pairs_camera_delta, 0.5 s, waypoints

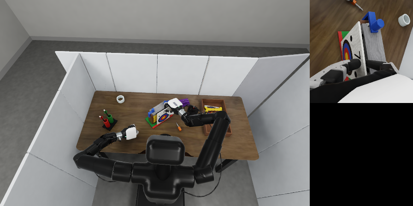R 82 54 1280, -57 35 75, -40 -91 12, 4, tips -5 132 176, -4 153 173, -14 122 115, -33 124 111, -52 127 109. L -182 217 1340, 3 -17 98, 100 3 -3, 27, tips 9 119 180, 8 165 176, 17 124 115, 36 124 110, 55 128 108. Camera 1253, -1 -57 -82

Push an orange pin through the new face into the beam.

R: position x=-2 y=-3 z=-3 rotation rx=+0.7 ry=-0.7 rz=+0.2 grip=-4 thumb thumb_x=+0 thumb_y=+0 thumb_z=+0 index index_x=+0 index_y=+0 index_z=+0 little little_x=+0 little_y=+0 little_z=+0 | L: grip=+7 thumb thumb_x=+0 thumb_y=+1 thumb_z=+0 index index_x=+0 index_y=-1 index_z=+0 ring ring_x=+0 ring_y=+0 ring_z=+0
